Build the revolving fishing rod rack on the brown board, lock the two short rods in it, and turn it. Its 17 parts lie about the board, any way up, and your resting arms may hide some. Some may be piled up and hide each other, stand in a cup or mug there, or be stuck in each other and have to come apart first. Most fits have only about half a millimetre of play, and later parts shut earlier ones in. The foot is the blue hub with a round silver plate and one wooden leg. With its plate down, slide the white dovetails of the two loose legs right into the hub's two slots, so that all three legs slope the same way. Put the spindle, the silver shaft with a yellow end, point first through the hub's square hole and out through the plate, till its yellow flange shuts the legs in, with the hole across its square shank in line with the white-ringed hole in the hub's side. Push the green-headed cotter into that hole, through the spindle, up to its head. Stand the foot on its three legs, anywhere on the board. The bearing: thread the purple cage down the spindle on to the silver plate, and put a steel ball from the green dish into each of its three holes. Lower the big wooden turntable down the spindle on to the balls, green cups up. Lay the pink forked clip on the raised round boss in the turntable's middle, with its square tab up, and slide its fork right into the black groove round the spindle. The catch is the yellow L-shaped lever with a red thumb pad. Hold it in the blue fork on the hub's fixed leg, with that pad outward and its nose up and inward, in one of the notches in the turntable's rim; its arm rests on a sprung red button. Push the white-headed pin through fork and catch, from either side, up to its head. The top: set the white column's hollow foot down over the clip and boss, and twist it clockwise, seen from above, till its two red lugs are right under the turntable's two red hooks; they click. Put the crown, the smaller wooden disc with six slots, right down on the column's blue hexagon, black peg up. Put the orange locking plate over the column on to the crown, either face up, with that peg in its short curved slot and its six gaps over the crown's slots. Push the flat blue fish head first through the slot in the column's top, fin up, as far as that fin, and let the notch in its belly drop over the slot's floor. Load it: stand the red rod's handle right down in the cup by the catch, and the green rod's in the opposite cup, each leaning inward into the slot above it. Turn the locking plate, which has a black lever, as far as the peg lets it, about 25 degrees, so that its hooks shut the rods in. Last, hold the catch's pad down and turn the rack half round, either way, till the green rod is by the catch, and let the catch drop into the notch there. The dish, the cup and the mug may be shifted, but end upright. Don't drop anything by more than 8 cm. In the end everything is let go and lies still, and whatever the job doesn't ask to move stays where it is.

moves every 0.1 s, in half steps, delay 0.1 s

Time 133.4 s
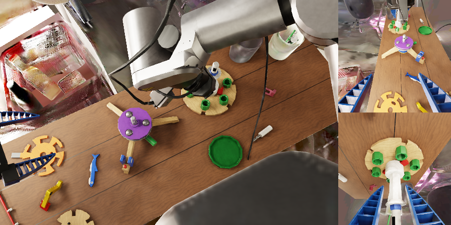C569 R528662334543586527446500584042e551568309 L438645292575551542549499413091e406585205

hold
R506516507
R513532512
R521538511
R520534508
R513520505501502498460
R506508500501502498460e506514507
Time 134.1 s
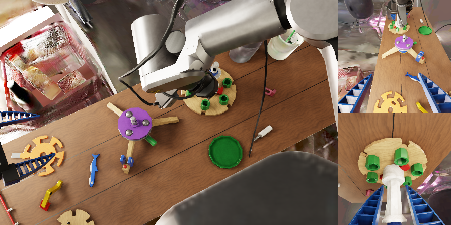C569 R531669337543586527446500584036e552571311 L438645292575551542549499413091e406585205

R500500500500500500471e507510505
R500502500499500502478
R500500500500500500478
R500500500500500500478
hold
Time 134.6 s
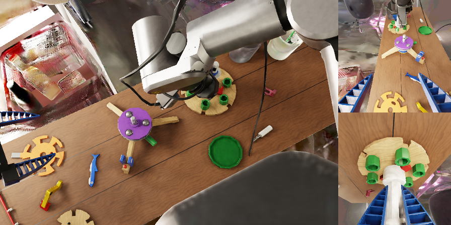C569 R531669337543586528446500584024e553573311 L438645292575551542549499413091e406585205

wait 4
R500502500
hold
hold
hold
R500506500
R500506500
R500506500500488500490
R499506502500476500490
R499504502500472500490
R499502502499472502490
R499502502499470502490e527500507
R499502502500470500490e529504508
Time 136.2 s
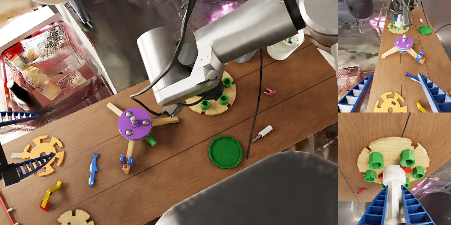C569 R531669338536586536430500571024e556571312 L438645292575551542549499413091e406585205

R500502496498472499490
R502504496498472499490
R501504498498472499490
R501504498498472499490
R501504498500472500490
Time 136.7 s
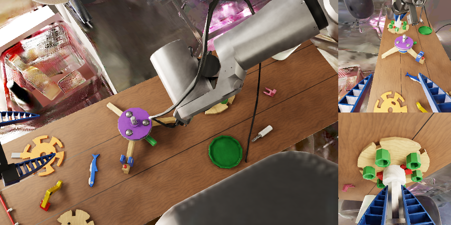C569 R531669338526586544414500551024e562570313 L438645292575551542549499413091e406585205

R501504498500472500490e536510506
R502504496498484499490e527514507
R504506495
R503506497
R502506496
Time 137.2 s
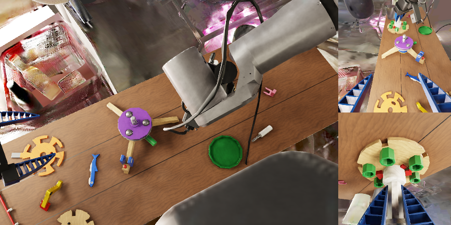C569 R530669338519586548408499538024e567571313 L438645292575551542549499413091e406585205

R500500500
hold
hold
hold
hold
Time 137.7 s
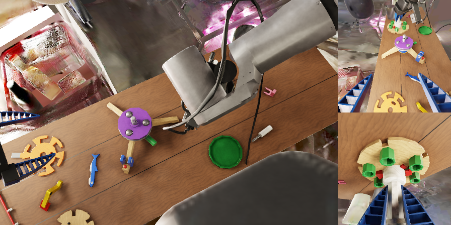C569 R530669339519586547408500538024e568571313 L438645292575551542549499413091e406585205

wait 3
R500486500
R500470500
R490444503502494501490
R482428501501490503490
R430434502500462504490
R384448503498436504490
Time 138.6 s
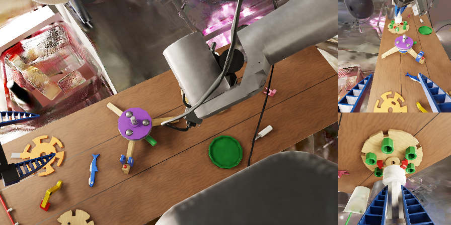C569 R527659338516587547405501530024e570566312 L438645292575551542549499413091e406585205

R363482498501426503490e477512504
R360508499504426502490e469532511
R382554493502436501490
R399578498506446502490
R454558496504472500490
